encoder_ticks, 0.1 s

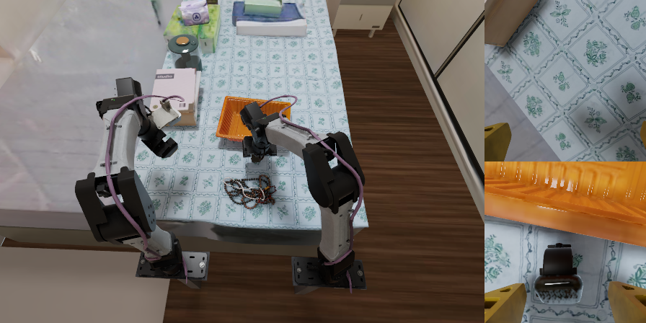R joints 32 115 83 -41 7 24, 383 -13 59, 31 5 -95, 13 -99 -2, 58. L joints 15 88 78 -60 9 55, 336 298 184, 37 -5 -93, -62 -76 -21, 93. Camera -138 14 843, 52 3 -85, 5 -100 0
2411,3355,2994,1578,2126,2319,58,2224,3044,2933,1367,2147,2677,93

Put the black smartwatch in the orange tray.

2416,3376,2975,1614,2141,2324,57,2227,3015,2929,1375,2158,2677,94
